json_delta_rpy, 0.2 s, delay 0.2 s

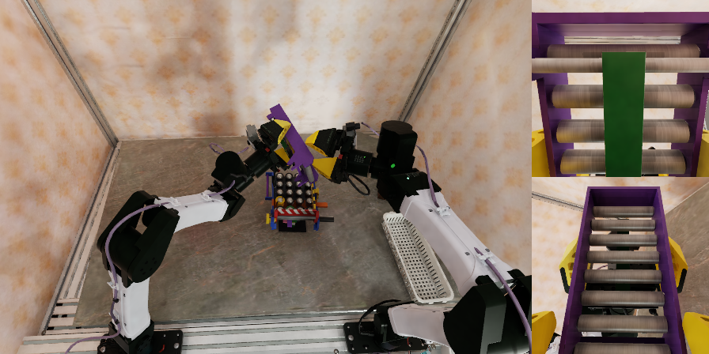R 343 -128 341, 48 85 -19, 16 -30 -94, 92. L 410 -77 333, 53 -78 34, -16 30 94, 88. Camera -119 16 833, 62 -4 -78, -5 -100 2

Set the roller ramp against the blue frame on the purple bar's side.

{"right": {"position": {"x": 0.7, "y": 0.6, "z": -0.1}, "grip": 1.00}, "left": {"position": {"x": 0.0, "y": -0.2, "z": -0.1}, "grip": 0.50}}
